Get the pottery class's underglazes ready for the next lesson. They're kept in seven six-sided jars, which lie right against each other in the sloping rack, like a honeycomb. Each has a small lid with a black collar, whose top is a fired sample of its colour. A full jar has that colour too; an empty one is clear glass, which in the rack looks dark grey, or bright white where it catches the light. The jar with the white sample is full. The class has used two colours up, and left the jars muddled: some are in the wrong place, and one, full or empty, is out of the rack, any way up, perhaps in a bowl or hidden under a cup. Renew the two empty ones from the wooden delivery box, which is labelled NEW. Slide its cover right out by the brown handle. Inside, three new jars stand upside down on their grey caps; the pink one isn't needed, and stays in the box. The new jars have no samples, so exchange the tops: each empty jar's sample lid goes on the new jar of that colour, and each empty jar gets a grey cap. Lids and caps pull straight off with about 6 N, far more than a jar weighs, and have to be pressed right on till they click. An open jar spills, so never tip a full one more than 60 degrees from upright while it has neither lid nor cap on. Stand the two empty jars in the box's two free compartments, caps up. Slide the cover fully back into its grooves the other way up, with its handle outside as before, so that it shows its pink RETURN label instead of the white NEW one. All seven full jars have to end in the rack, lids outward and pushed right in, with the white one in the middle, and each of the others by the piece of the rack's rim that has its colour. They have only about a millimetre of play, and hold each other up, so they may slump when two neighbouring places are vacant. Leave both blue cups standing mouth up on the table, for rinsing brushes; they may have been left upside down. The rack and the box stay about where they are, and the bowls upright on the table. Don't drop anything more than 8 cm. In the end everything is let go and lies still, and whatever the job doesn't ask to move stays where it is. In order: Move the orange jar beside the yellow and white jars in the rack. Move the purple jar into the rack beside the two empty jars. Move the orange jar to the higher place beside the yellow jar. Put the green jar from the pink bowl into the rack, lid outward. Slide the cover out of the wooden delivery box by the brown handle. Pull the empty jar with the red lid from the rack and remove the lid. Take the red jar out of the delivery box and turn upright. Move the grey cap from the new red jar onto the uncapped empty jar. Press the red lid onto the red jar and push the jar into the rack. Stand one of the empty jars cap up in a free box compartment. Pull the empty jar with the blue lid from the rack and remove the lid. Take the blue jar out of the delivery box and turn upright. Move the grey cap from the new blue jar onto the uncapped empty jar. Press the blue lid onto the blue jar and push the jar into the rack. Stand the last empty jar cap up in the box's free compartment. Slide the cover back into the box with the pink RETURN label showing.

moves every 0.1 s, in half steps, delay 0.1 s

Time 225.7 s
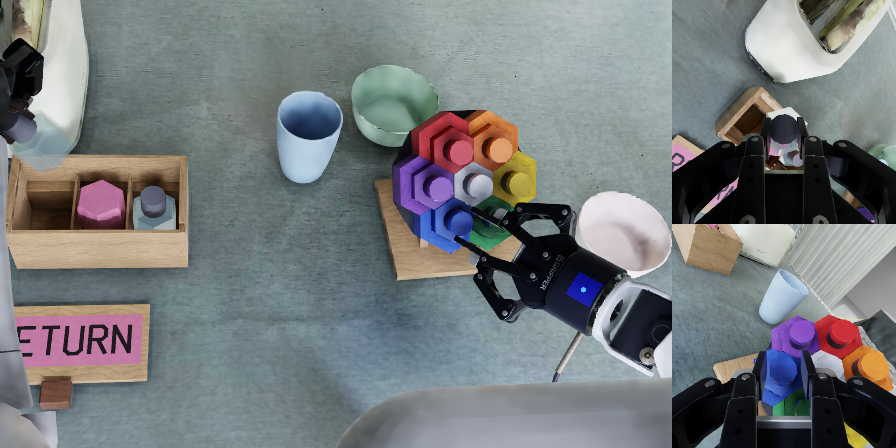C557 R559685372431530566543443570033e633651284 L441667379506586550441543432028e458640294

hold
Le490498495
Le490498495
hold
hold
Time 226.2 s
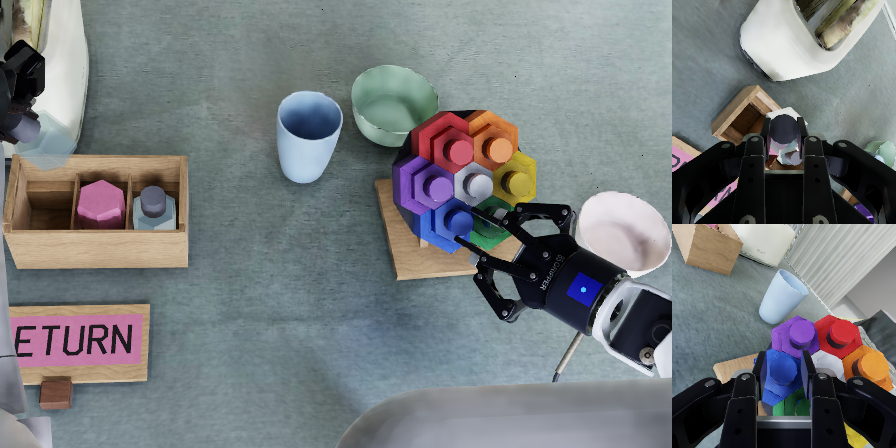C557 R559685372431530566543443570033e633651284 L442667379507586551441545433028e457640293

hold
hold
hold
hold
hold
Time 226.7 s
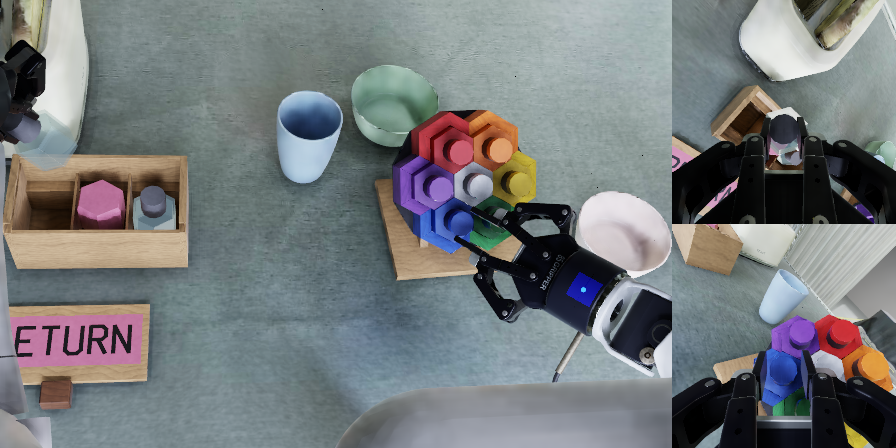C557 R559685372431530566543443570033e633651284 L442667380508586551441545433028e456640293

Le473490489
Le448478480
L492500497e436468479
L496500498e436460481
L490500495e433452483
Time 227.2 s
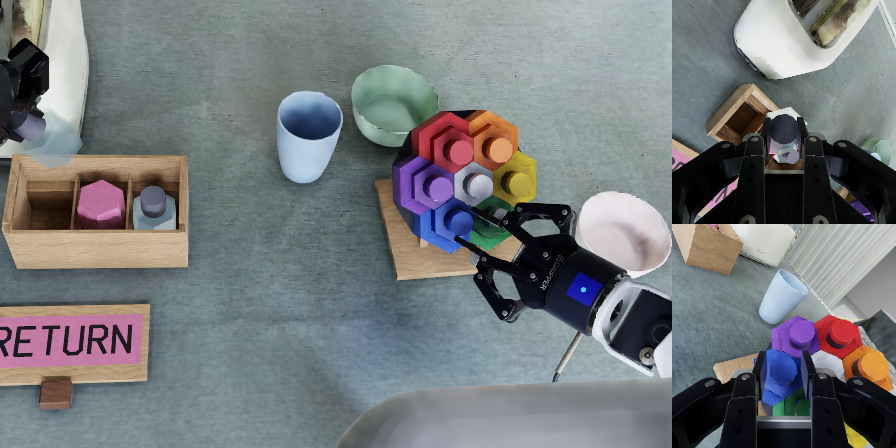C557 R559685372431530566543443570033e633651284 L444667380510585552441547435028e449636290

L483506492497496506490e429444482
L479510488495496508490e429434484
L483512486495496506490e429424486
L489512489496496502490e423406490
L489510489e418388493
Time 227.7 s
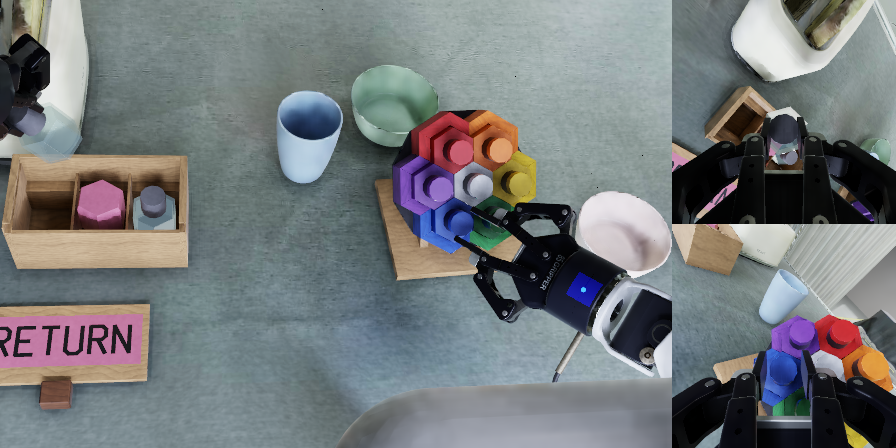C557 R559685372431530566543443570033e633651284 L443666381509584553440547436028e440629289

L487512487494494501490e414368495
L482516482494492501490e412348499
L478518478492490501490e411328502
L471522473492488501490e413310509
L463526468490486501490e418292513
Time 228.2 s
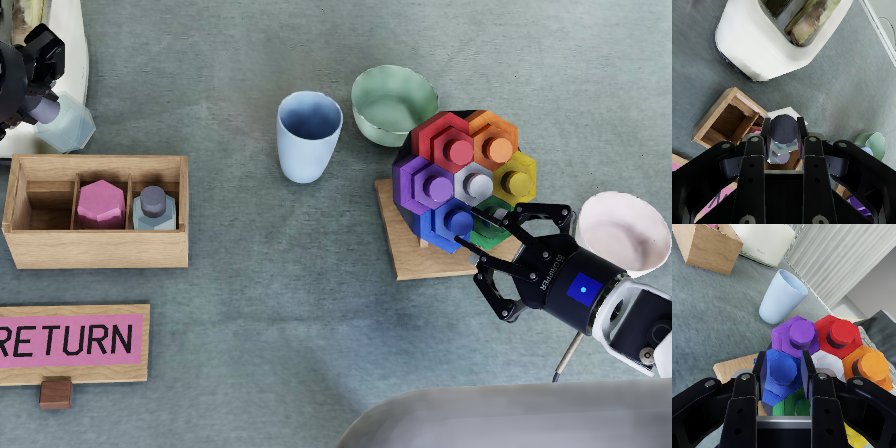C557 R559685372431530566543443570033e633651284 L447664384512583555436548440028e437623290

L456528463488482501490e423274520
L448532458488478501490e433256529
L440534455486476500490e439260528
L431536452486472500490e443270524
L423538449486470500490e448282520
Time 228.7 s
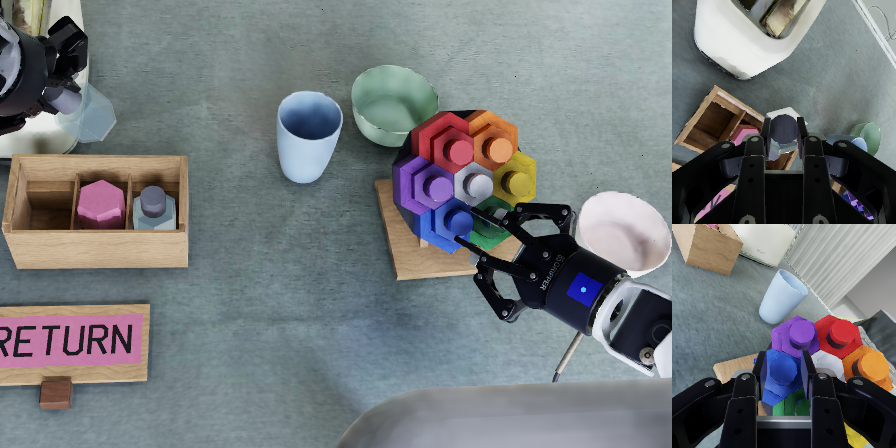C557 R559685372431530566543443570033e633651284 L452662386515582555432549446028e434617292

L415540447486466500490e452294517
L407540444484464500490e454306513
L400540443484460500490e459318510
L392540442484458500490e461332504
L386540441484456500490e464344500
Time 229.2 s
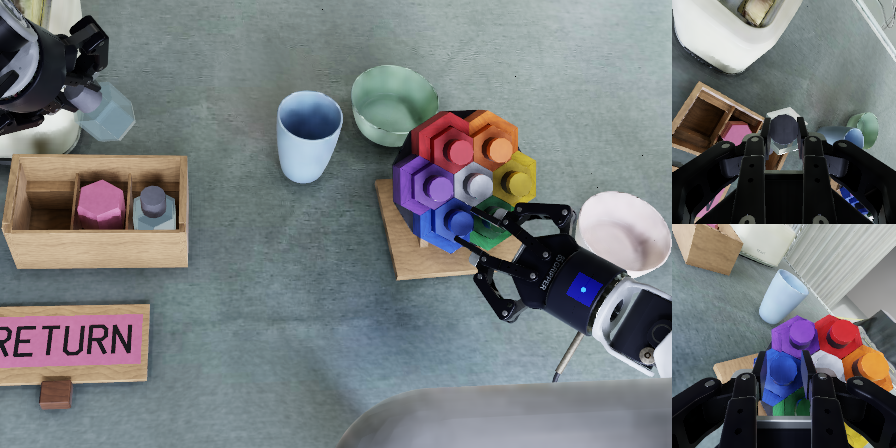C557 R559685372431530566543443570033e633651284 L457662387519582554429549450028e432608295

L380540441486454500490e466358496
L373538442486452500490e467370492
L369536442486450500490e469384489
L369534444486450500490e471396485
L369534446488450503490e474410483
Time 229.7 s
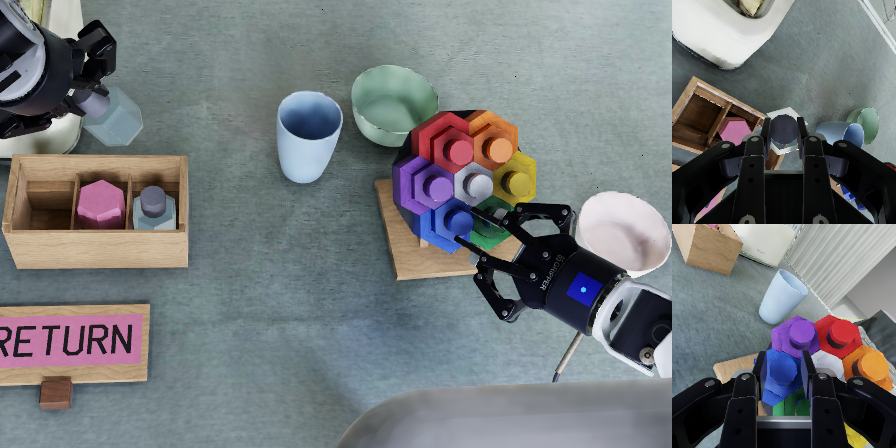C557 R559685372431530566543443570033e633651284 L458663386520582553429549450028e431601297

L373532448488452503490e476424481
L379530449488454503490e476436479
L387528452490458503490
L396528455490460503490
L418532455488468503490e486470484
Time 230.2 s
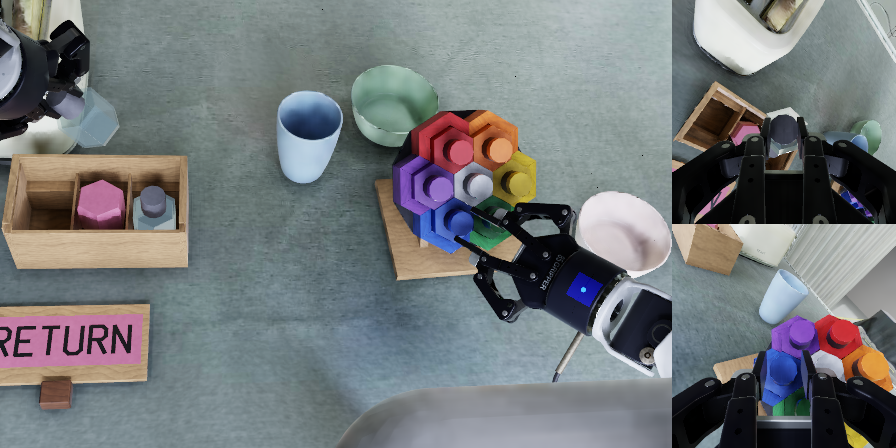C557 R559685372431530566543443570033e633651284 L451663385515583555433549444028e429594297

L436532459488474501490e491472491
L434526463490474503490
L432528462490472501490
L432532460490472501490
L455522471492480499490
